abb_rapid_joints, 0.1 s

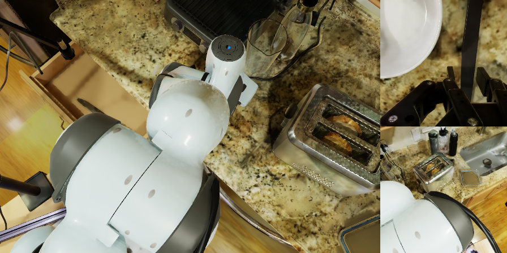R joints 1 27 17 -125 -18 152 59, 525 187 12, 1 0 -100, 46 89 0, 35. Camera 238 -47 1018, 17 22 -96, 79 -61 0
MoveAbsJ [1.1,27.1,16.9,-124.7,-18.3,152.4,59.3], vmax, fine, tool0;
g_MoveTo 34.5;

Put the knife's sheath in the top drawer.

MoveAbsJ [1.2,27.5,16.8,-124.4,-18.6,152.5,59.4], vmax, fine, tool0;
g_MoveTo 0.0;
